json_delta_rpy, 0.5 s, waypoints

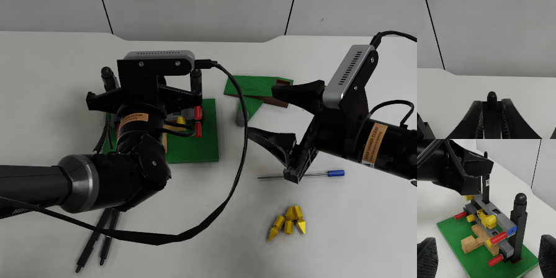R 298 -96 235, 48 83 -28, 87 -50 1, 69. L 392 84 203, 94 5 -33, 5 -100 -1, 12. Camera 11 -14 700, 47 0 -89, 1 -100 0

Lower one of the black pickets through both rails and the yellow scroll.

{"right": {"position": {"x": -0.5, "y": 0.8, "z": 0.0}, "rotation": {"roll": -0.1, "pitch": 0.1, "yaw": 0.0}, "grip": 0.70}, "left": {"position": {"x": 0.0, "y": 0.0, "z": -16.0}, "rotation": {"roll": -0.1, "pitch": -0.3, "yaw": -0.1}, "grip": 0.00}}
